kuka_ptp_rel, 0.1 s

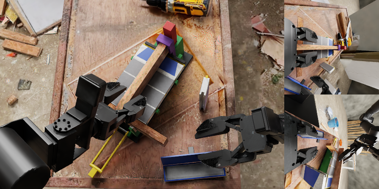R joints -18 -68 70 -104 -33 -20 24, 269 -103 59, 18 89 -42, 98 -21 -3, 41. L joints -29 43 -46 -123 55 53 10, 434 16 125, 48 -57 -67, -76 -65 0, 40. Camera 141 -52 849, 36 5 -93, -29 -94 -17

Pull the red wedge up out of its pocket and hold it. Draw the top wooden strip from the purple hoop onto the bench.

R: PTP_REL {A1 0.23, A2 -1.90, A3 -0.10, A4 -2.19, A5 -0.12, A6 0.03, A7 -0.98}
R: GRIP(42.2)
L: GRIP(40.0)
